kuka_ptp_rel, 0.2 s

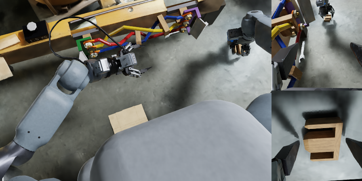R joints -24 34 -58 45 2 -11 -41, 314 -635 14, -7 -24 -97, 96 -29 0, 77. L joints 38 -51 25 -105 -14 12 41, 349 -117 334, 5 -88 -47, -98 5 -21, 80. Camera 101 23 1206, 16 -6 -98, -35 -94 0

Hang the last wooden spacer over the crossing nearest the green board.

R: PTP_REL {A1 0.18, A2 0.25, A3 -0.16, A4 -0.34, A5 -0.05, A6 0.01, A7 -0.47}
R: GRIP(36.3)
L: GRIP(80.0)
